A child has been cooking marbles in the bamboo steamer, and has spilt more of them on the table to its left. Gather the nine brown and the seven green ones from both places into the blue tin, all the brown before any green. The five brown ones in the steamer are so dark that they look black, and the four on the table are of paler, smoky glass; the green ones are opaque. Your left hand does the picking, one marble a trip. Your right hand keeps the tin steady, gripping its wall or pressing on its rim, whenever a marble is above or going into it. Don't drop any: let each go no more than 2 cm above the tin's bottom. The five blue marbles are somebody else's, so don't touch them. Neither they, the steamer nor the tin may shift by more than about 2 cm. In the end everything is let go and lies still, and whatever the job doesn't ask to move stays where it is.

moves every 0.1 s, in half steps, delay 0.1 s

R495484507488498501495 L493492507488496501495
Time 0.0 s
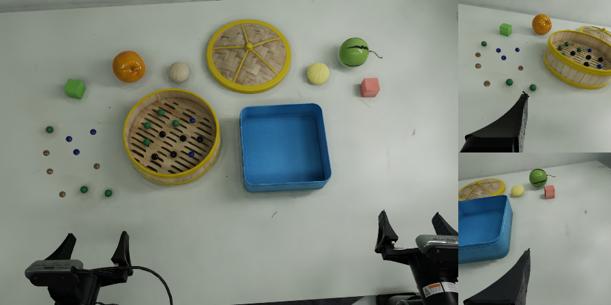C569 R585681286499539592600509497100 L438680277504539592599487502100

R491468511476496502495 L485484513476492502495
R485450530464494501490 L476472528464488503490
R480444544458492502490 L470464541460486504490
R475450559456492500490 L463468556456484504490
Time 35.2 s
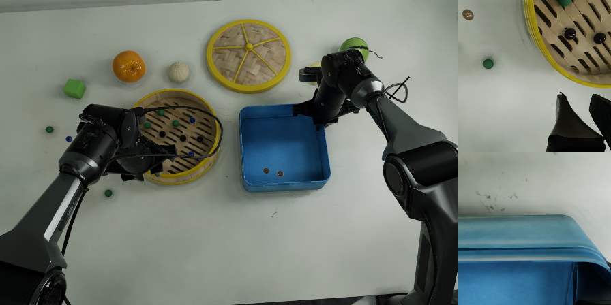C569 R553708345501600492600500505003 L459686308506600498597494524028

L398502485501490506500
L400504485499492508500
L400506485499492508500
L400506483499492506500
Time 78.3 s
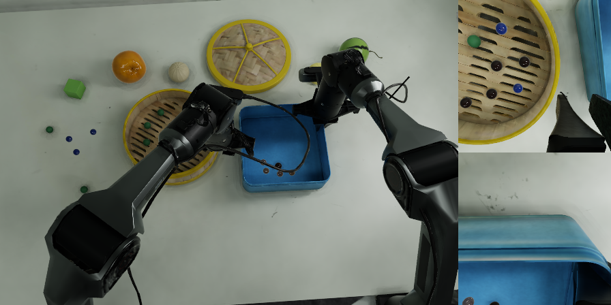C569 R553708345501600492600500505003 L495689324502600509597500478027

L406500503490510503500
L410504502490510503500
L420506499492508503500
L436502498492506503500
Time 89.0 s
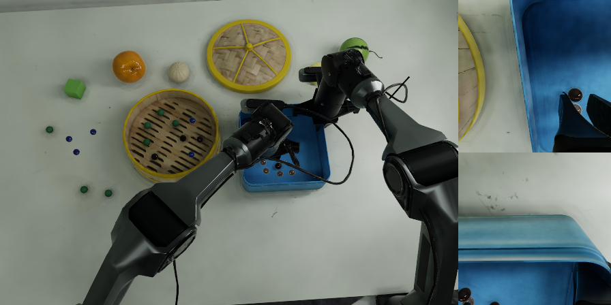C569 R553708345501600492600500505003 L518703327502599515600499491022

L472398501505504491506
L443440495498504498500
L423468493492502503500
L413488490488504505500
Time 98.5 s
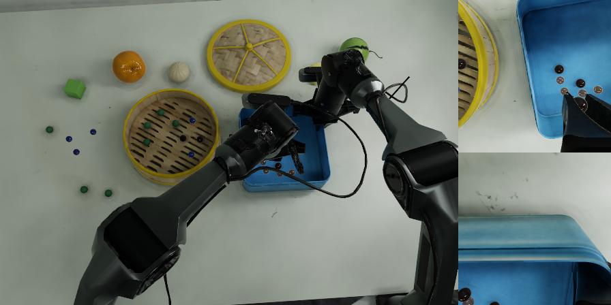C569 R553708345501600492600500505003 L520689322503598520599500487015

L570556502508494501500
L558562503506494501500
L539552504504496502500
L527550506
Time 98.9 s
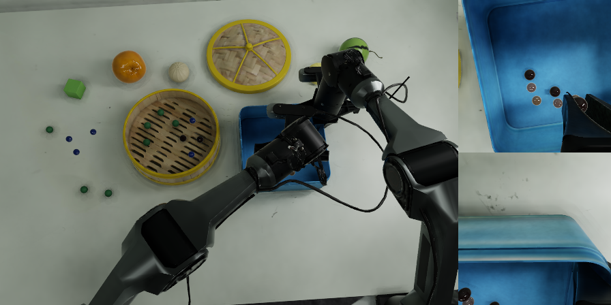C569 R553708345501600492600500505003 L531697321502597524599500490015

L521548508
L519546508504498502500
L519544506
L515536507
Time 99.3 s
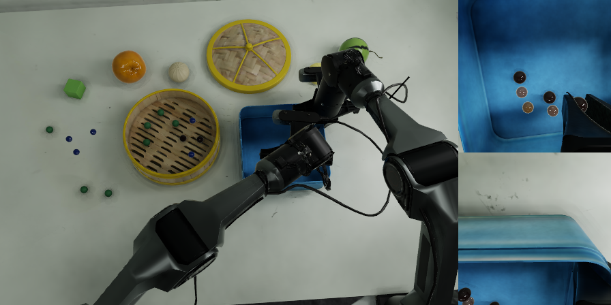C569 R553708345501600492600500505003 L534703321501597524600502491015

L511530507
L509528507
L507528507
L505532506
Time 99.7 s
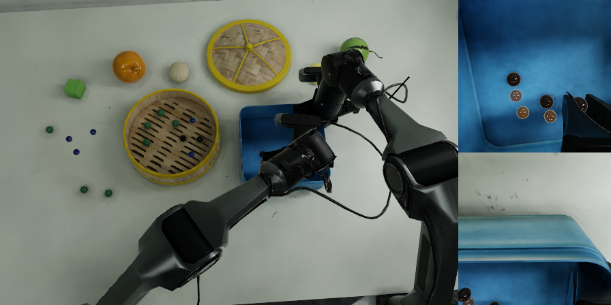C569 R553708345501600492600500505003 L535706321501597524600502491015

L504534504
L502534502
L500530502500500502514
L498526502500500502507
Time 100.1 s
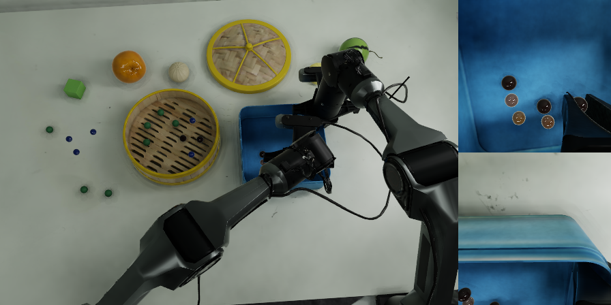C569 R553708345501600492600500505003 L536708321501597525600501491015

L498522502
L498520502
L498520502
L498520502
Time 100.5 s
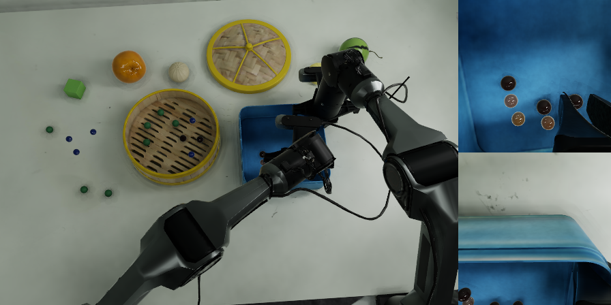C569 R553708345501600492600500505003 L536708321501597525600501491022

L498518500
L498512500
L500504500
hold
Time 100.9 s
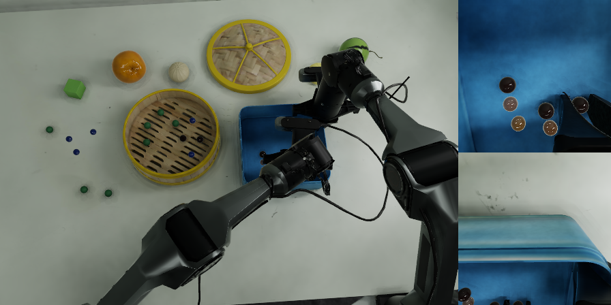C569 R553708345501600492600500505003 L536711321501597525600502491022

hold
L498478500
L496456500
L486434503502502498500
L476412506
L461404510502506496500
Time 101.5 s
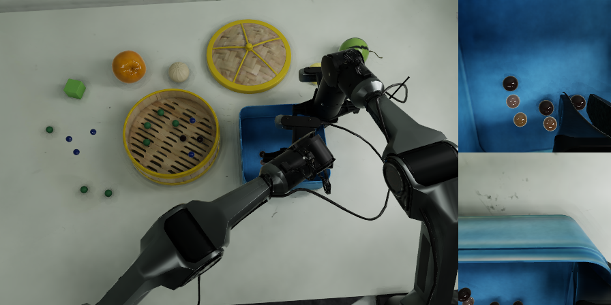C569 R553708345501600492600500505003 L535707322501597526600501491022

L445414509498506498500
L425432513492508501506
L417446512490508501506
L417454510488510501500
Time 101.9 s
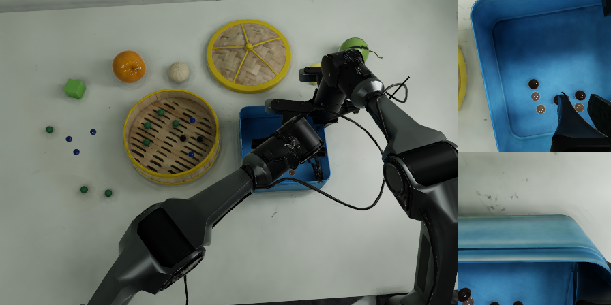C569 R553708345501600492600500505003 L528694324503596526599500487026

L415464510488510503500
L413470510488512503500
L412476508486512503500
L412480508486512501500
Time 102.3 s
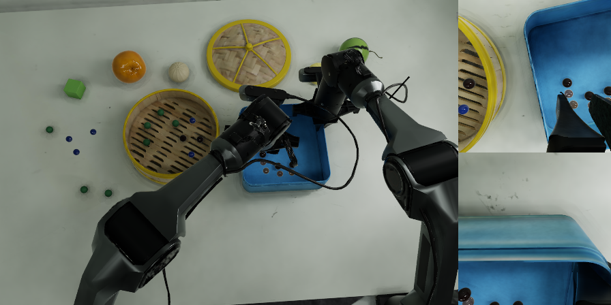C569 R553708345501600492600500505003 L514690327502598521598502482027

L412484508488512501500
L414486508488512501500
L412488508490512501500
L412490508490512499500
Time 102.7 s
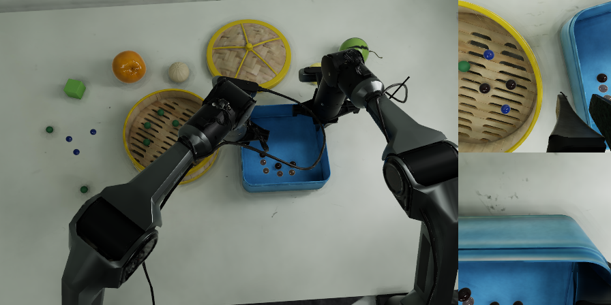C569 R553708345501600492600500505003 L500689330501599516597502476027

L414492508490512499500
L416496508490510499500
L420500507490508499500
L430502504492508499500
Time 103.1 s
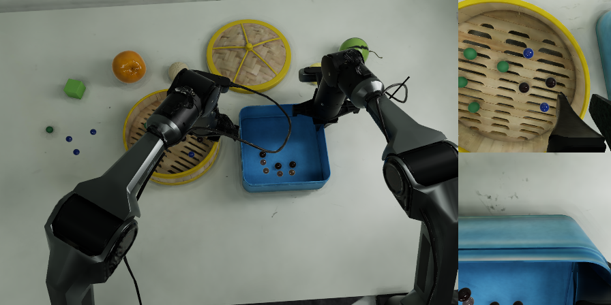C569 R553708345501600492600500505003 L485690333501599511596502471027

L446498503494506499500
L460502500494504499500
L472506499496504496500
L480510498496504496500
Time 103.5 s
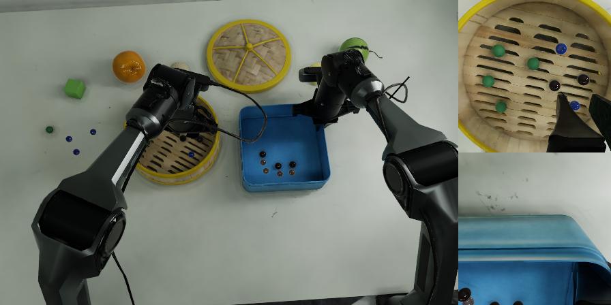C569 R553708345501600492600500505003 L476692334500600507595503469027

L484510499496502496500
L486508503
L490508501
L496514498
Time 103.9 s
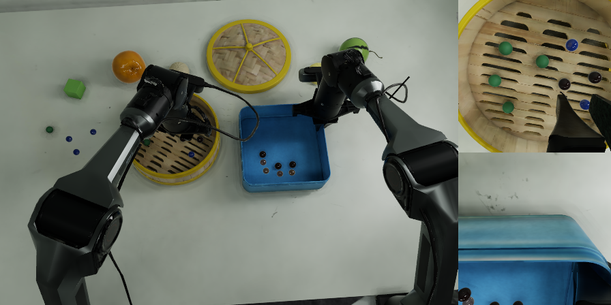C569 R553708345501600492600500505003 L473694334500600506595502467027

L500516498
L500518500
L500512500
L500508498
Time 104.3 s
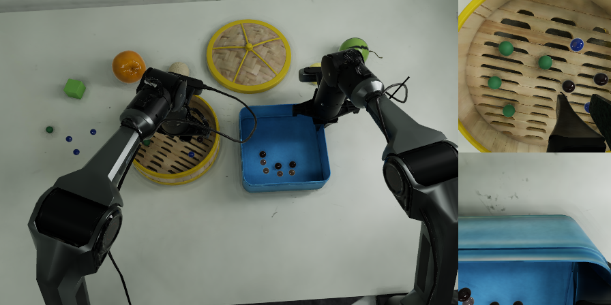C569 R553708345501600492600500505003 L473696334500600506595502467027

L502502498
hold
hold
hold
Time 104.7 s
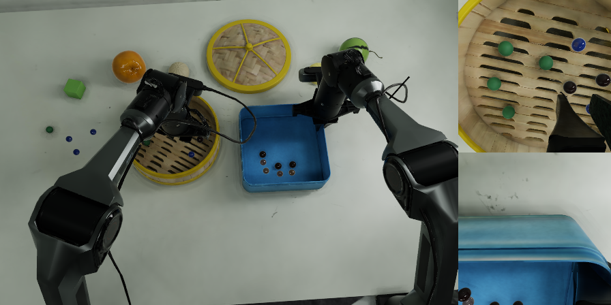C569 R553708345501600492600500505003 L472697334500600506594502467027

hold
hold
hold
hold
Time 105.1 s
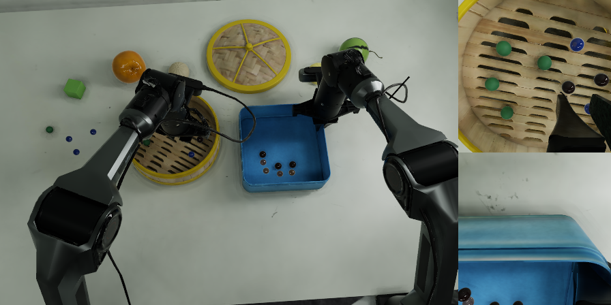C569 R553708345501600492600500505003 L473697334501600505595500467027

hold
L500512504
L501522506
L501526508
L501524510
L501520508
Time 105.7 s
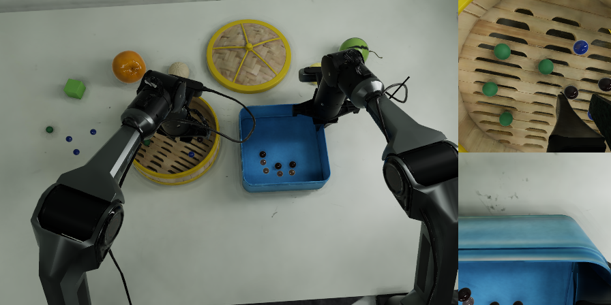C569 R553708345501600492600500505003 L473700334501600505595500467027

L500518504
L500518504
L500520502
L500518502
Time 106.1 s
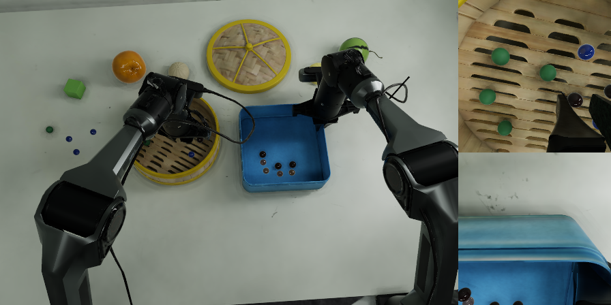C569 R553708345501600492600500505003 L473702335501600505595500467027

L500512500
L500506500
hold
hold
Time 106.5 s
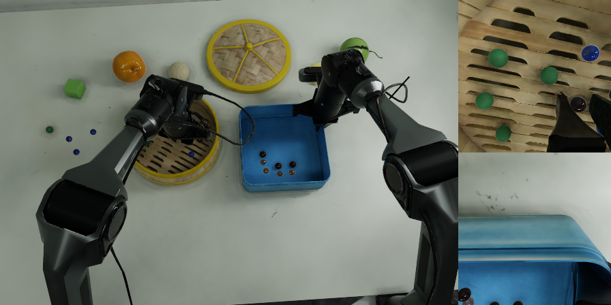C569 R553708345501600492600500505003 L473704335501600505595500467027

hold
L502502502500500500495
L500502500500500500495
L500500500500500500490
L500500502500500500490
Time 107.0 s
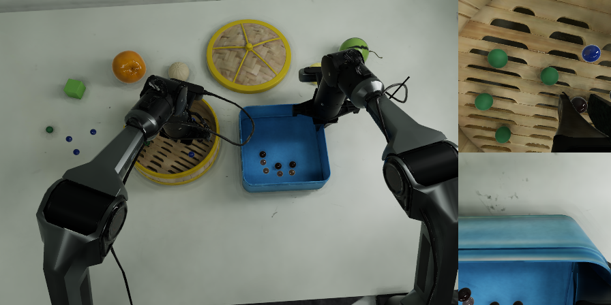C569 R553708345501600492600500505003 L473704335501600505595500467022

L500500500500500500490
L500498500500500500492
L500500500500500500493
L500500500500500500495
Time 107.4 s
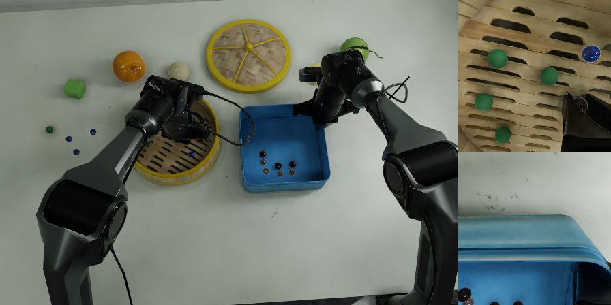C569 R553708345501600492600500505003 L473704335501600505595500467015

L500500500500500500505
L500480500
L500460500
L500424502504500500500
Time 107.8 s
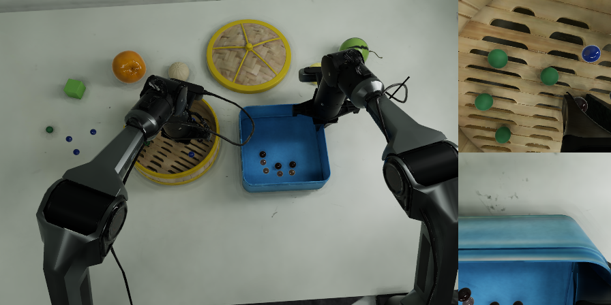C569 R553708345501600492600500505003 L473704335501600505595500467015

L500390500
L500408500
L500440498
L500472496
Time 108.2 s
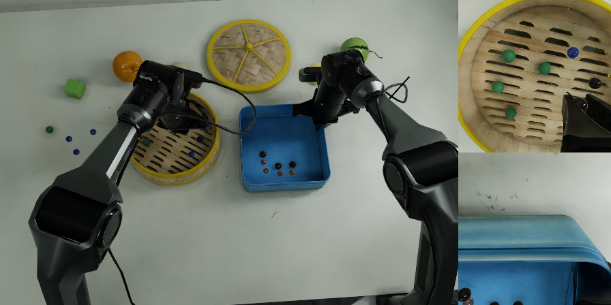C569 R553708345501600492600500505003 L473692336502600507595500468015

L500484496
L500484498
L500484500
L500486500
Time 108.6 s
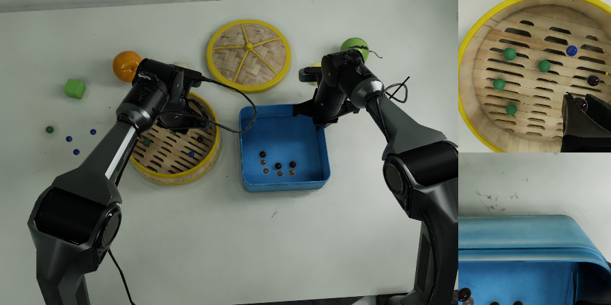C569 R553708345501600492600500505003 L473692336502600506595500468015

L498490500
L498494500
hold
hold
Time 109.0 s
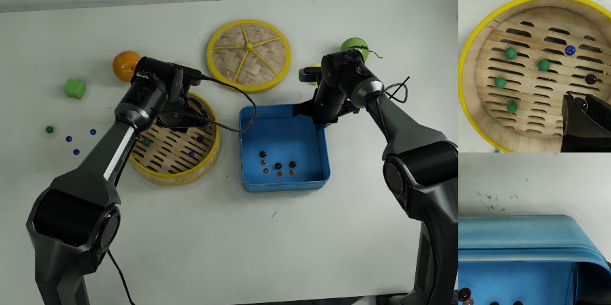C569 R553708345501600492600500505003 L473690336502600506595500468015

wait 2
L524494496504500498500
L545486490508500495500
L573488483508498495500
L586494478506496495500
L589500480504496496500
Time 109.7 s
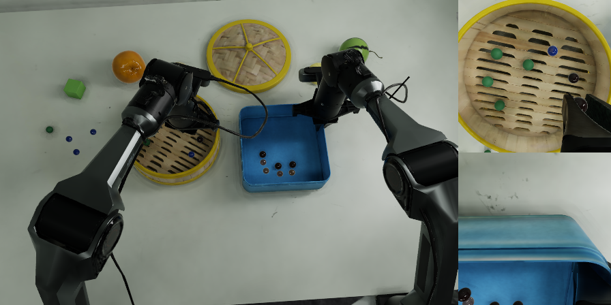C569 R553708345501600492600500505003 L480688334504600508595499468015

L587500486505494493500
L587504488503492494500
L585510486501490494500
L587514484501490494500
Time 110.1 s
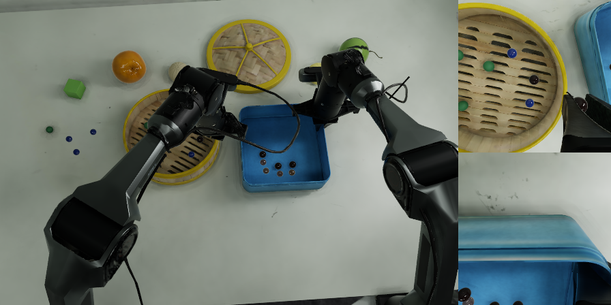C569 R553708345501600492600500505003 L494686330507599511595497470015

L589514480501490494500
L587514482501490494500
L589516482501490494500
L587520482501488494500
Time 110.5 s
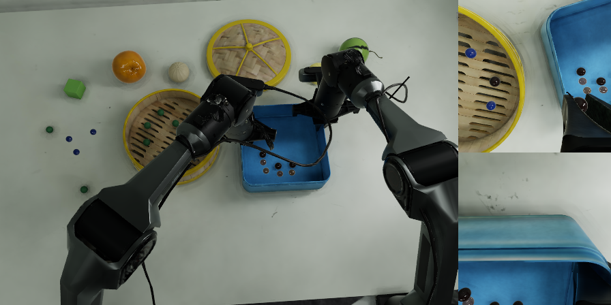C569 R553708345501600492600500505003 L508686327510599513597493475015

L585522482502488496500
L585528480502488496500
L585532480502490496500
L581534481502490496500
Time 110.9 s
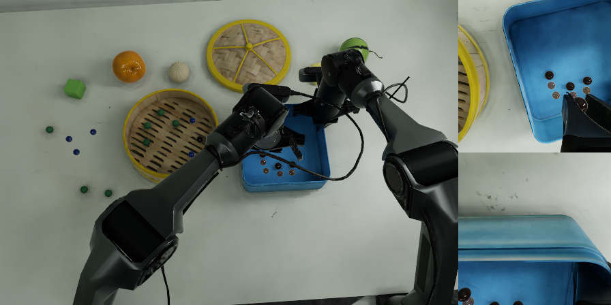C569 R553708345501600492600500505003 L522687324513598515598490480015

L579542483502490496500
L577548483502490496500
L571560485500492496500
L563566488500494498500
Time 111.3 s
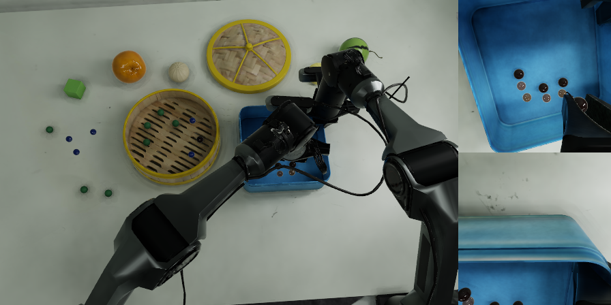C569 R553708345501600492600500505003 L534692321514598516598488485015

L544554494
L532552497
L524548500502496500500
L522546502
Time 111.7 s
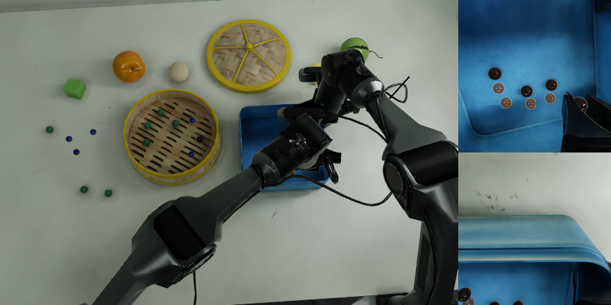C569 R553708345501600492600500505003 L540699319514598515598488487015

L520546500500498500500
L516536499
L514532501
L512530501
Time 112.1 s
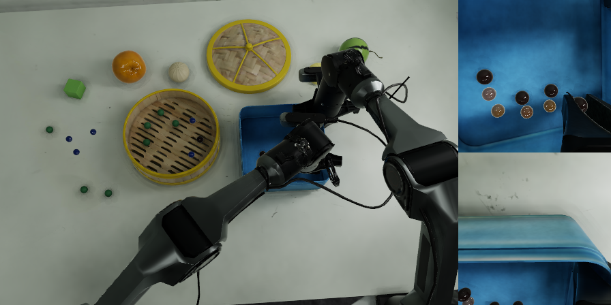C569 R553708345501600492600500505003 L541705319513598515599488488015

L512530499
L510532499
L508536497
L506536495
